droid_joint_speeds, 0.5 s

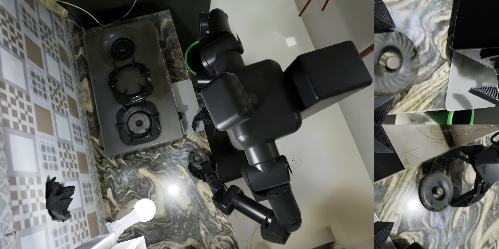R joints 22 -57 56 -133 -11 30 -10, 92 -40 56, 30 56 -77, 88 -48 -1, 101. L joints 17 50 -40 -104 -1 1 -26, 163 68 2, 13 -73 -67, -98 -18 -1, 101. Camera 256 168 1394, -7 -21 -97, -96 30 0

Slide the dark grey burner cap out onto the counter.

[-0.02, 0.07, 0.02, 0.02, 0.03, 0.04, -0.02, 0.03, 0.00, 0.00, 0.00, -0.01, -0.01, 0.02, 0.01, 0.00]
